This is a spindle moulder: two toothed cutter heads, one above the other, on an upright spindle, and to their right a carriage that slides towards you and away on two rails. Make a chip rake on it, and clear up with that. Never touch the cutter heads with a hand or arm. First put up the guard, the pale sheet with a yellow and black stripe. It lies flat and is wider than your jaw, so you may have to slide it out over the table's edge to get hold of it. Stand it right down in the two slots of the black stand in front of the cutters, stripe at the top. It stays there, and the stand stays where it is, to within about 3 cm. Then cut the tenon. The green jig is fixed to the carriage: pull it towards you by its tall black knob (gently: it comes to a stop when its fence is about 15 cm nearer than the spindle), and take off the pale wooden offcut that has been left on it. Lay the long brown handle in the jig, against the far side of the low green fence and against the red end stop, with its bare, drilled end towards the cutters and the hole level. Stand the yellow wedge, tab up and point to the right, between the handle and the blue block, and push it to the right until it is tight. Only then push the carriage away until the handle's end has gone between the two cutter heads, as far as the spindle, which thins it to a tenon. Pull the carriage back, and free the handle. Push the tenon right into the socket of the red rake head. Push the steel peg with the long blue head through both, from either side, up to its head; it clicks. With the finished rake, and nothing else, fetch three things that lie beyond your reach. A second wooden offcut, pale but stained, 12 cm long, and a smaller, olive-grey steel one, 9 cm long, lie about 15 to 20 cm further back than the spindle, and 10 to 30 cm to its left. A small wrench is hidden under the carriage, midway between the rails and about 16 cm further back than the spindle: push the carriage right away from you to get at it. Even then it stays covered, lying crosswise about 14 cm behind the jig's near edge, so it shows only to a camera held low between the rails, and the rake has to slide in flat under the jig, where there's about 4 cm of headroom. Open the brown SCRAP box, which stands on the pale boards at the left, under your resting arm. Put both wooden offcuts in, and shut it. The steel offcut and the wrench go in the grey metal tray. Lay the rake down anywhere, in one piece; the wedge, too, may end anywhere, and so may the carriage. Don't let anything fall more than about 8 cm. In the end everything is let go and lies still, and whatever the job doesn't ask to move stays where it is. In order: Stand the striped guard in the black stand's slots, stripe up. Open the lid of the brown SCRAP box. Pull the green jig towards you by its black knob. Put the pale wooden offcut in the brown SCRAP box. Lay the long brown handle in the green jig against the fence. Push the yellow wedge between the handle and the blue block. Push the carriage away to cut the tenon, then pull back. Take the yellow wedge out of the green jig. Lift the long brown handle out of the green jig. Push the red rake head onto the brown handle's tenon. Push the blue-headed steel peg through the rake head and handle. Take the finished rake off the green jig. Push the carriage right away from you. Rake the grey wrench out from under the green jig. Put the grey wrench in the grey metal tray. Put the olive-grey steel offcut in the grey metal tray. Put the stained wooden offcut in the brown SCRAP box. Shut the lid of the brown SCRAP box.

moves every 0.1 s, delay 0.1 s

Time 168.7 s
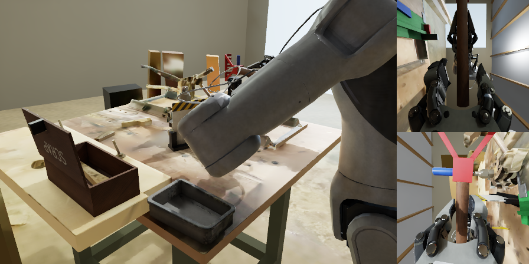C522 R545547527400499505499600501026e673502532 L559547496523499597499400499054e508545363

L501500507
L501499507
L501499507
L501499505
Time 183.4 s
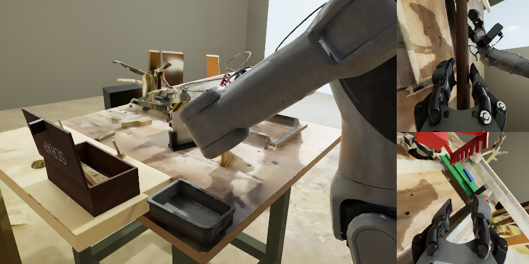C522 R552576563402520504491440579024e636493533 L560564503505541591548419534026e508546383

R507505491515492498500 L504514505491499515490
R507505490515492498500 L504515505491499515490
R507506490515492499500 L504515505491498514490
R507506489516493500500 L503515505491498514490e490453551
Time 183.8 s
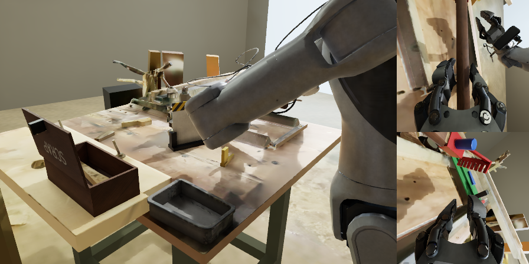C522 R555578559402521498482423561021e634493532 L561571505493553584561435546026e509542397

R507507490517494500500 L501514506491499517490e494446554
R506507489516494500500 L500513507491500518490
R506507489516494500500 L501514506490500517490
R506507489516494499500e499501500 L501514506490499517490e520459546
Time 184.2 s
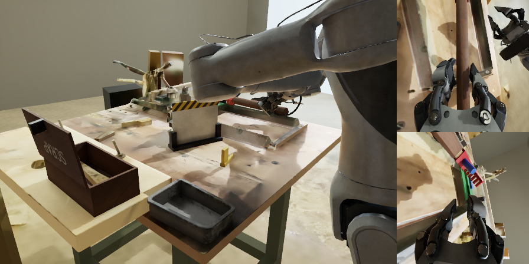C522 R557579556402521495479410538021e631493532 L562578506478562575572458555026e511525416

R506508489516494499500e499501500 L500513506491499517490e526461544
R506505491516494501500 L500513507492499517490
R506506491515494501500 L499513506492499516490
R504506493509496500500 L500508504495499510490e525475524
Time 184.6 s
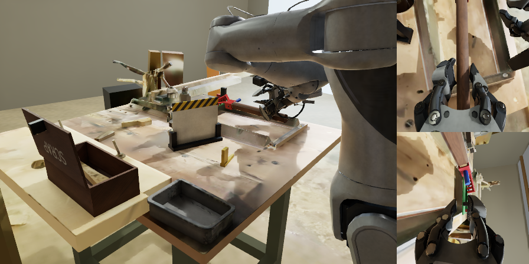C522 R559583551404524489474404512021e633494532 L563584508463565566577483561026e520513431

R504499499508499502500 L499506504496499509490e523478519
R503499498509498502500 L497506504495499510490
R503498499507499502500 L499507503495500509490
R503499498506499502500 L499506503496500507490e522484513
